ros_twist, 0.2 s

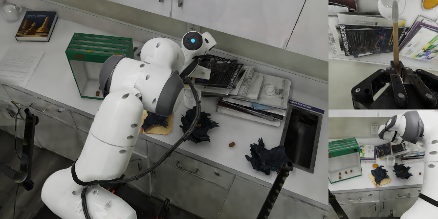R 818 64 254, 57 14 -81, -27 96 -2, 12. Camera -135 -285 1227, 52 28 -80, 47 -88 0

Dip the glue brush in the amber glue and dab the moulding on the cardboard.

twist: {linear: {x: 0.009, y: -0.007, z: -0.048}, angular: {x: 0.01, y: 0.00, z: 0.00}}
gripper: {position: 0.000}
